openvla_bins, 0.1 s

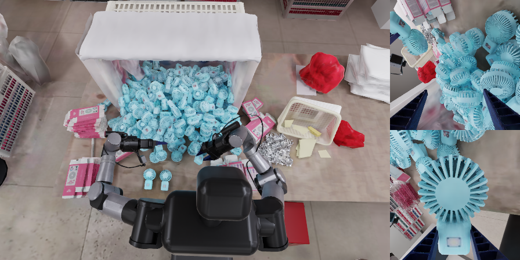R 28 154 1155, -65 39 65, 72 59 36, 43. L -191 81 1194, 83 9 55, -56 8 83, 83. Camera 1348, 1 -41 -91

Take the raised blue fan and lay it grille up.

123 138 134 132 132 121 0 122 128 132 131 120 129 208
